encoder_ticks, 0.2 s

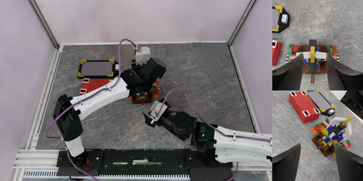R joints 74 51 32 10 26 -15, 164 -22 240, 67 73 -13, 73 -60 33, 60. L joints -55 102 92 -35 -49 -40, 351 2 242, 89 5 -45, 9 -99 5, 38. Camera -172 6 956, 50 3 -86, 1 -100 -3
2895,2628,2412,2158,2349,1876,60,1423,3205,3100,1647,1490,1593,38

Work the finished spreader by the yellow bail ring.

2895,2628,2412,2158,2348,1876,60,1443,3228,3065,1705,1521,1626,38
